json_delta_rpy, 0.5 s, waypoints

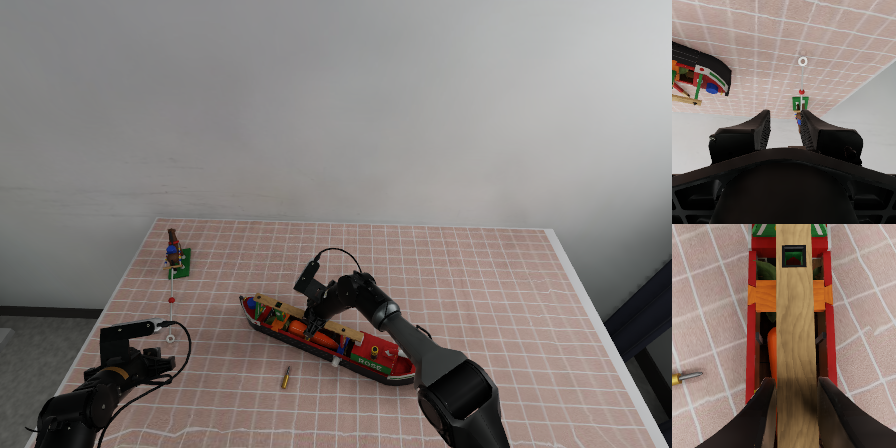R 405 45 121, 21 48 -86, 93 -36 2, 21. L 253 342 217, 68 13 -73, -18 98 0, 29. Camera -43 -37 890, 70 2 -71, 3 -100 0

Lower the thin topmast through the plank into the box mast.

{"right": {"position": {"x": -4.5, "y": -15.1, "z": 30.0}, "rotation": {"roll": -0.2, "pitch": 0.5, "yaw": -0.1}, "grip": 0.36}, "left": {"position": {"x": 90.9, "y": -27.2, "z": 50.0}, "rotation": {"roll": 0.0, "pitch": 0.0, "yaw": -0.1}, "grip": 0.30}}
